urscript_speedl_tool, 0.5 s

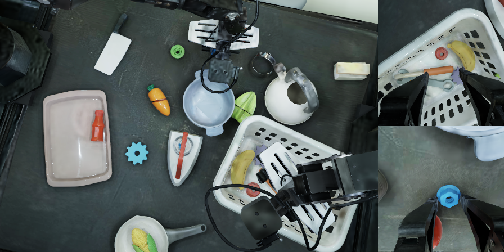R 81 738 310, 0 100 1, -99 0 10, 31. L 162 608 -26, -21 97 -14, -57 -1 82, 42. Camera 753, 1 99 16, 100 -1 0

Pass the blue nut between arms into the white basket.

speedl(in_tool([0.000, 0.000, 0.000, 0.00, 0.00, 0.00]), a=5) # right
rq_move(171) # right
speedl(in_tool([0.000, 0.000, 0.000, 0.00, 0.00, 0.00]), a=5) # left
rq_move(72) # left
